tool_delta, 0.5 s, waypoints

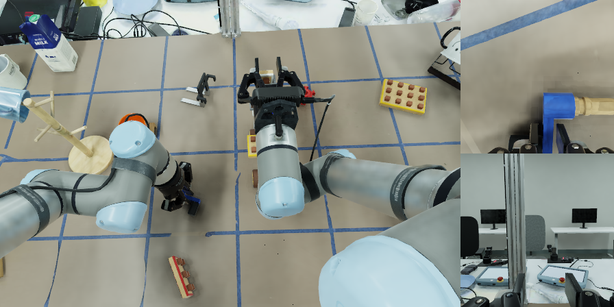R 55 501 440, -3 1 100, 100 0 3, 43. L -157 773 229, 16 98 -7, 31 1 95, 22. Camera 802, -5 91 42, 100 5 0

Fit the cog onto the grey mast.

R500500500500500500499 L492499455500500500540
